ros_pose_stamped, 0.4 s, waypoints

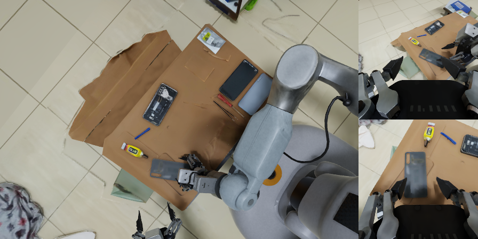R 408 174 41, 52 22 -83, 40 -92 0, 75. L 417 306 162, 57 -45 -68, -61 -79 0, 92. Camera 476 66 966, 3 -5 -100, -83 -55 0
right_pose: {position: {x: 0.4083, y: 0.1744, z: 0.0408}, orientation: {x: -0.935, y: -0.196, z: -0.289, w: 0.060}}
right_gripper: {position: 0.0748}
left_pose: {position: {x: 0.4166, y: 0.3057, z: 0.1618}, orientation: {x: 0.868, y: -0.297, z: 0.375, w: 0.130}}
left_gripper: {position: 0.0922}

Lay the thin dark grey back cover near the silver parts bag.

right_pose: {position: {x: 0.4046, y: 0.1913, z: 0.0397}, orientation: {x: -0.932, y: -0.202, z: -0.294, w: 0.066}}
right_gripper: {position: 0.0759}
left_pose: {position: {x: 0.4167, y: 0.3055, z: 0.1619}, orientation: {x: 0.868, y: -0.297, z: 0.376, w: 0.130}}
